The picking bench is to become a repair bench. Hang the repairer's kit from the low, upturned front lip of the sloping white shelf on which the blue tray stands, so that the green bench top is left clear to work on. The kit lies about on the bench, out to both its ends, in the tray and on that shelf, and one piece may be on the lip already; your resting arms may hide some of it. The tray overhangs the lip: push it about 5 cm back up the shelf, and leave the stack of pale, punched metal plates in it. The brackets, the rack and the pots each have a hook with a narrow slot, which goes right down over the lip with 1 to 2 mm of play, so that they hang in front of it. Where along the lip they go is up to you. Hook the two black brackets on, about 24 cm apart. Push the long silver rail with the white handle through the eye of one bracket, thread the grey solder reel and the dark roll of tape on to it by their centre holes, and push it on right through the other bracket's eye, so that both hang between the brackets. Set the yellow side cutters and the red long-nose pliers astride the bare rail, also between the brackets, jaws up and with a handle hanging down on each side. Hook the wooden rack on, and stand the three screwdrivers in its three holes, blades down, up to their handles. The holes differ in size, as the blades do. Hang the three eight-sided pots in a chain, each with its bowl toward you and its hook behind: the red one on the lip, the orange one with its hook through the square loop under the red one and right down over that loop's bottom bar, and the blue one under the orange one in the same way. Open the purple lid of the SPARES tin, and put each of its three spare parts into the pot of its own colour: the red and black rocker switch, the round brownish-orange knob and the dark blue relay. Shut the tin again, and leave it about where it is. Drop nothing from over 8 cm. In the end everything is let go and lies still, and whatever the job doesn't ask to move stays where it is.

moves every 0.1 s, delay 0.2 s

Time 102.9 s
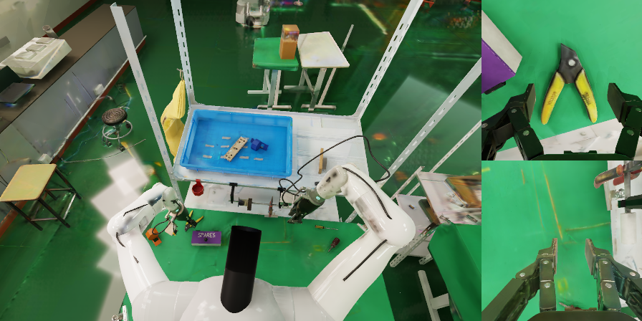C550 R561759381479597512521493597032e604654319 L435819404509598517413499550079e404704340

L502507501
L501505500
L501502500499501500460
L501501500500501500460
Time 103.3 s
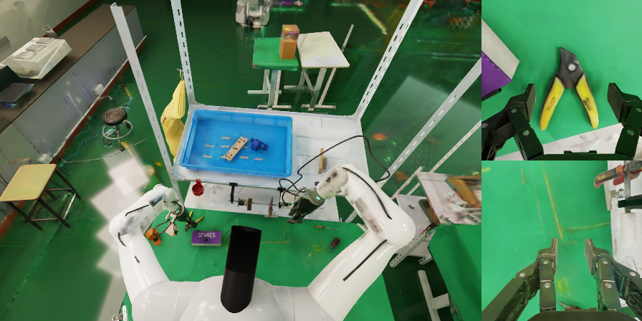C550 R561759381479597512521493597032e604654319 L435821404509598517413499550079e405705340

L503500500500500499460
L501500500500500499460
L500500500500499500460
L501500500500499500460
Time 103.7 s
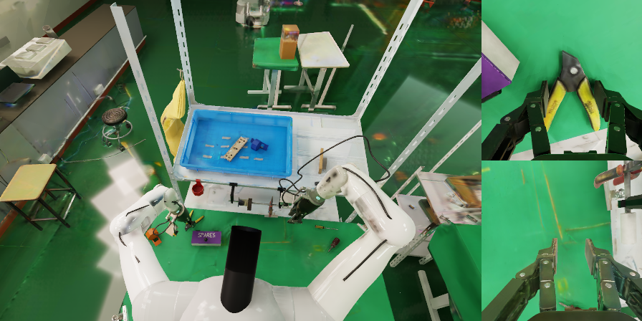C550 R561759381479597512521493597032e604654319 L435822404509598517414499551052e405706341

hold
hold
hold
hold
